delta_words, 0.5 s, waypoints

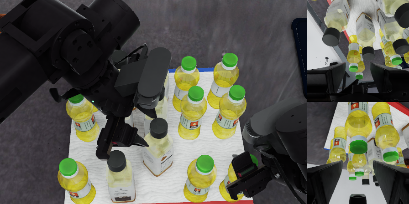R 154 536 224, -30 79 53, -87 0 -49, 50. L -10 514 254, 48 87 -11, 26 -2 97, 49. Camera 760, 0 86 51, 100 0 0

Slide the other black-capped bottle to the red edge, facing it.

R right 0 tipaway 0 close 1 L right 22 down 14 away 20 cw 9 tipleft 5 open 1
